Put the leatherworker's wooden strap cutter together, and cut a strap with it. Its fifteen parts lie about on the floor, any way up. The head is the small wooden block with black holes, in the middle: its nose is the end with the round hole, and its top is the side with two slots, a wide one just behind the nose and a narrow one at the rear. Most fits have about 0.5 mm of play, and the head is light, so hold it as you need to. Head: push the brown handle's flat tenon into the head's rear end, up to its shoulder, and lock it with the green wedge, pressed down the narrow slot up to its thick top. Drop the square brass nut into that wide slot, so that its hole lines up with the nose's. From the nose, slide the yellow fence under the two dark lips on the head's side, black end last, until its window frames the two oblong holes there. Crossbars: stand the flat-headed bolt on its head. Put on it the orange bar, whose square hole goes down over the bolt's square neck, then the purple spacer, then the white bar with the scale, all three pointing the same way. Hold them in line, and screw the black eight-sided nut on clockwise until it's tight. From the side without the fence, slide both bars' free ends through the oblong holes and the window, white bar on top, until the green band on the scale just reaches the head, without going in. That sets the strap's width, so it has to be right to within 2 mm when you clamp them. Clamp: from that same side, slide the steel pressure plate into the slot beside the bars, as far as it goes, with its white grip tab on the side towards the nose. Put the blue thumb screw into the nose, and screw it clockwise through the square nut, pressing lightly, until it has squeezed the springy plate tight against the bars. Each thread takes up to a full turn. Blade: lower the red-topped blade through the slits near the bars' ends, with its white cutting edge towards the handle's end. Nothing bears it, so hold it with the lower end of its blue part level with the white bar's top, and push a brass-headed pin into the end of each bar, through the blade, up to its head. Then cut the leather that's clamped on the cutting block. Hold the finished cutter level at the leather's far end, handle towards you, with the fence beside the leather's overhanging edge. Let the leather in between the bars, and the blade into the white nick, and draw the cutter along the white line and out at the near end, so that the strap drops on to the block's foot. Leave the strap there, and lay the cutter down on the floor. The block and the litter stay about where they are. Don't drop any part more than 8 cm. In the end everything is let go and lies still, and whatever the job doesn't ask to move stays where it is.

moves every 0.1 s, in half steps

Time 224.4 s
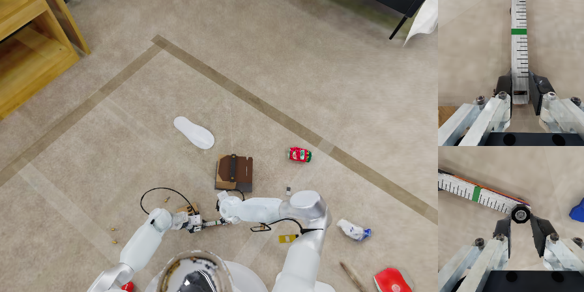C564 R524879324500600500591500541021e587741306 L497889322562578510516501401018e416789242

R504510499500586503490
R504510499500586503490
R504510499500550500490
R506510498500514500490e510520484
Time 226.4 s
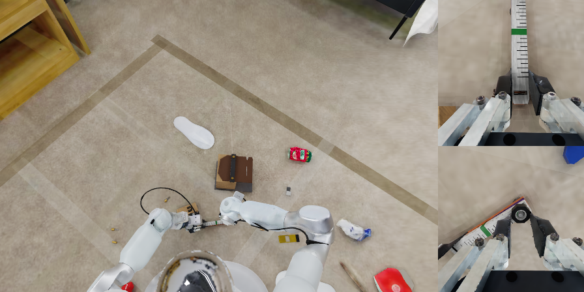C564 R523879324498600501588503452021e594753295 L498889322562578510516501401018e416789242

R510508497500564500490e516552445
R510508497498564501490
R510508497498564501490
R512508495498564501490e505550444
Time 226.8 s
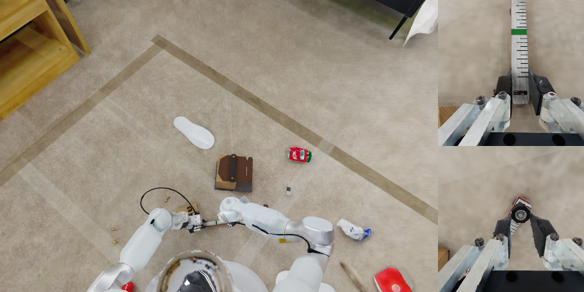C564 R523879325497600503557504418021e595761287 L498889322562578510516501401018e416789242

R512508495498562501490e501558433
R510508494498564501490
R509506495497564500490
R507506496498564501490e480554433 L496502501
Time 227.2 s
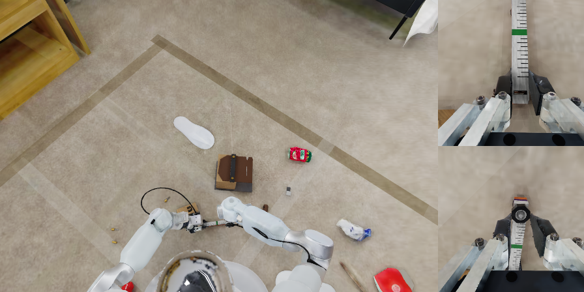C564 R523880325498600503515504401021e592772274 L498888322562577510515501401018e416789242

R506506498498564501490e434606364 L496502501
R505506496498566501490 L494502502
R502508493497574505490e335606330 L493502501
R501508492498550507490e389556397 L493502501
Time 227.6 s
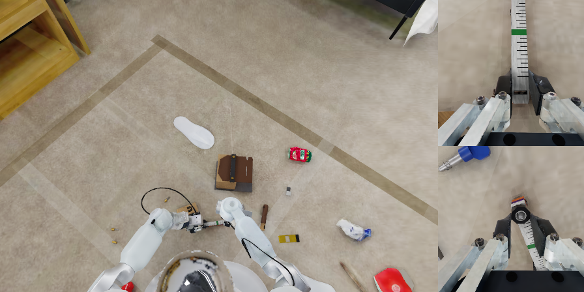C564 R524880326499600505475504403021e574790249 L499888322563577510515501401018e416789242

R499506490497520505490 L491502502
R503504495 L493502501
R502504496 L494502502
R503504497 L494502502
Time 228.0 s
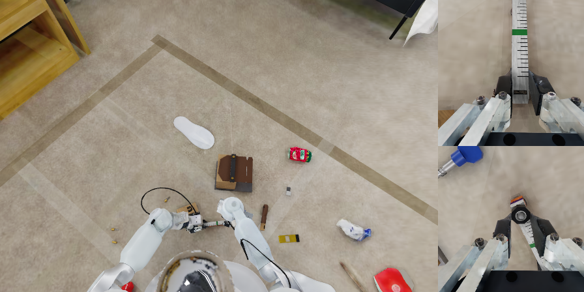C564 R524880326498600504470503405021e569792246 L498888322562577510515501401018e416789242

R503504497 L494502502
R503504497 L496502501
R503504497 L496502501
R503504497 L496502501
R505504496
R505504496
R503504497
R503504497
R502502499
R500500500
R500498500500500500514
R500496500500500500513
R500496500500500500511e489504491
R498496501500500500505e488504492 L504498499
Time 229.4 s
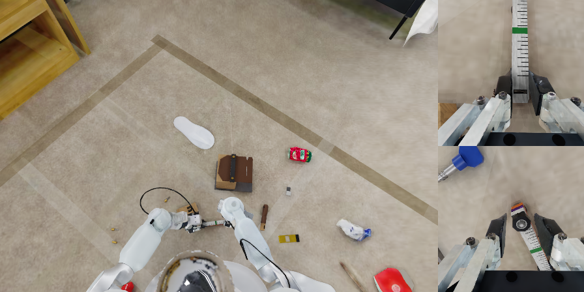C564 R525880325499600503470503405033e569792246 L497889322562578510516501401018e416788242

R490496501501454502500 L507498499
R494496502502408499500 L507498499
R504494505502396496500 L507498499
R506494508503396497500 L507498499
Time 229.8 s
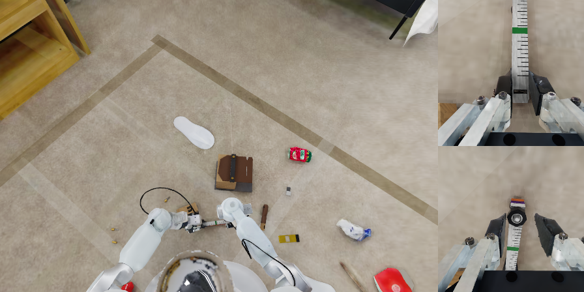C564 R523880324497600502531503405034e577789251 L497889322562578510516501401018e416788242

R505494506503394497500 L507498499
R505494506502394496500e558462559 L504498499
R502494506502394496500e552460561
R506496508502394496500
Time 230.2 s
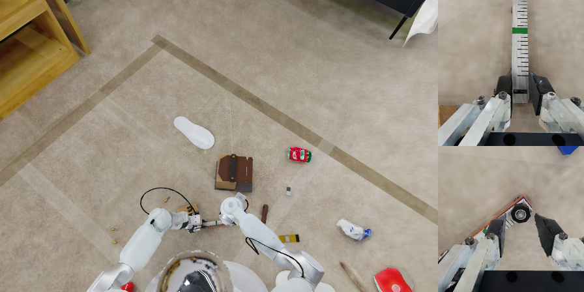C564 R523880324497600501584503446034e586783260 L497889322562578510516501401018e416789242

R508498504502394496500
R507496505502396496500
R505496503502396496500e549390632
R504496505502394496500e531328694
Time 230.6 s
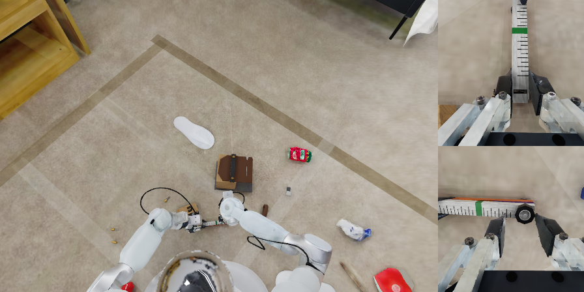C564 R522880324498600500597502523034e593770277 L497889322562578511516501401018e416789242

R515496505502428496500e512358653
R518496503500460494500e497408592 L504500499
R517496504500488494465 L506500498
R497498497500498500465
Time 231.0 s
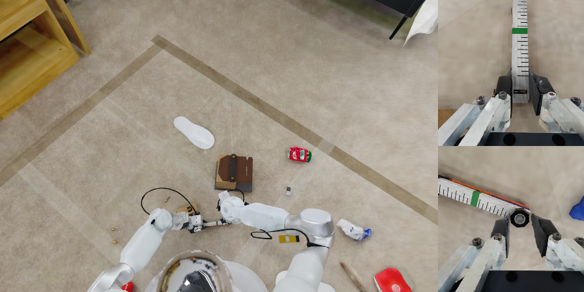C564 R525880324500600500589500546023e594754294 L498889321562578510515500401018e416789242

R496498498500498500476 L495500504
R497498500500498500479 L495500504
R497498500500500500479 L495500504
R497498500500500500479 L495500504
L497500503
L497500503
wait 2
R499500498500530503490
R499500498500560503490
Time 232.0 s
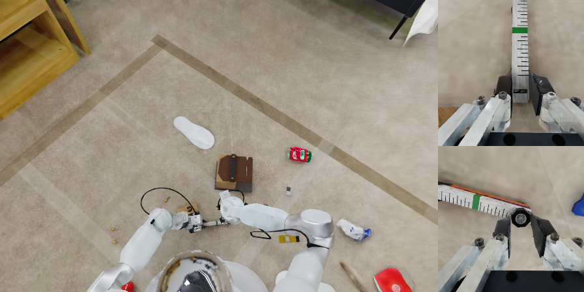C564 R524880324499600500595501532022e594755293 L498889322562578510516501401018e416789242

R502502499498570501490
R502502499498570501490e505520478
R502502499500570503490e505522475
R502502499500570503490
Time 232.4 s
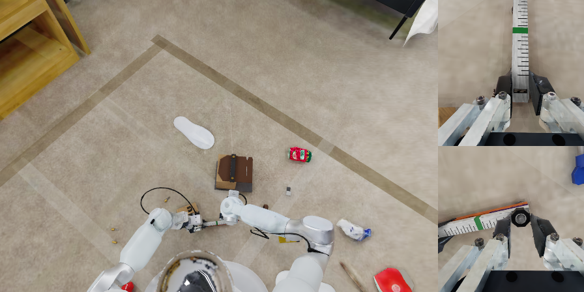C564 R524880324499600500598501481022e595760288 L498888322562578510515501401018e416789242

R500500497500540503490
R500500497500510500490
hold
hold
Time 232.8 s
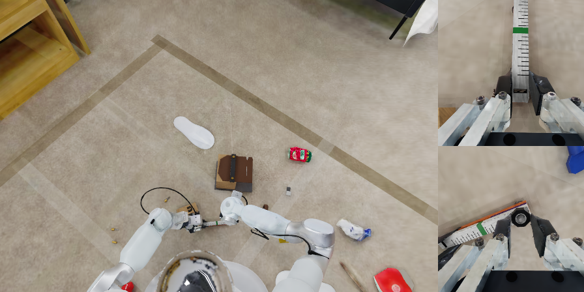C564 R524880324498600501595502470022e596762286 L498888322562578510515501401018e416789242

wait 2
R500500500500526500490
R500502500500550503490
R500502500500558503490
R499500498500558503490
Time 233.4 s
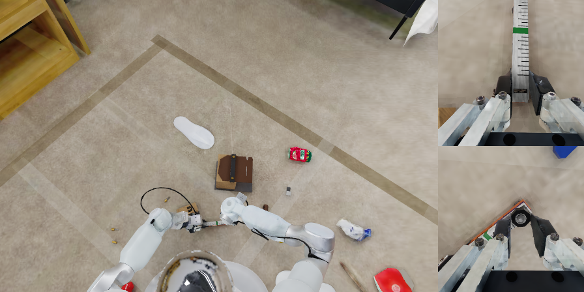C564 R524880324498600501580503440022e596765282 L498888322562578510515501401018e416789242

R499500498498534501490
R497500500498508501490e497512487
Re496508493
hold
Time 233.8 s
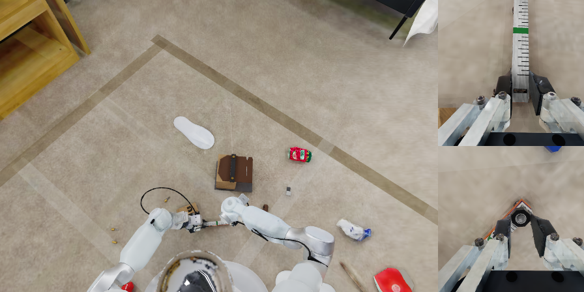C564 R524880325498600501574503433022e595767280 L498888322562578510515501401018e416789242

hold
hold
R498500501500526500490
R498500501500550500490
R497500500500558503490
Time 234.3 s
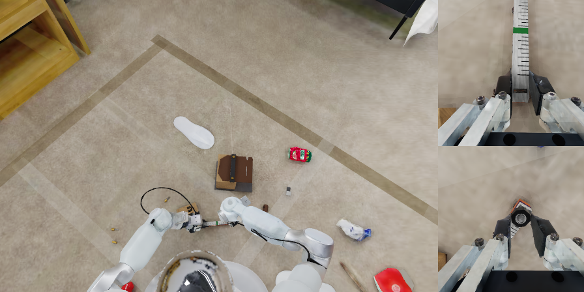C564 R524880325498600502556502417022e595769278 L498888322562578510515501401018e416789242

R497500500500558503490
R497500500501534502490
R496500501501510502490e496512485
Re497508490
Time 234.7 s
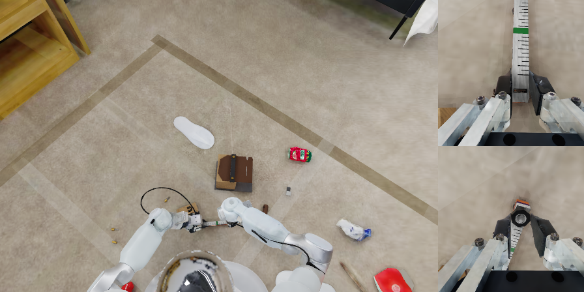C564 R524880325498600503538503408022e594772274 L498888322562578510515501401018e416789242

hold
hold
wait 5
R497498500500524500490
R497498500498548501490
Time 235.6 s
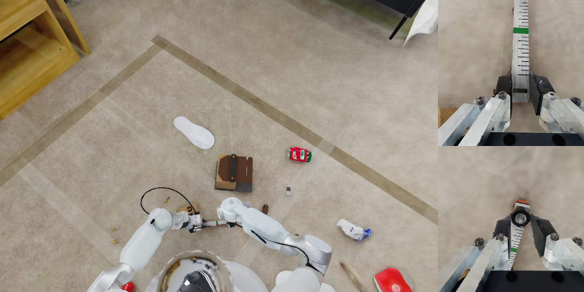C564 R524880325498600503527503404022e593774272 L498888322562578510515501401018e416789242

R497500500500558503490
R498500501500560503490e461556426
R498500501500534503490e465546440
R496502498500514503490 L499502496
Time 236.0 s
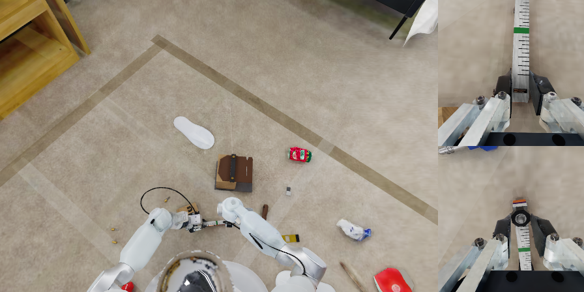C564 R524880325498600503497503400022e588781263 L498888322562578511516501401019e416789242

L500502494
L500502494
L500502494
L500502494
L500502494
L500502494
L500500494
L502500496
L503502495
L503502495
L502500493
R502500499498522501490 L502500493
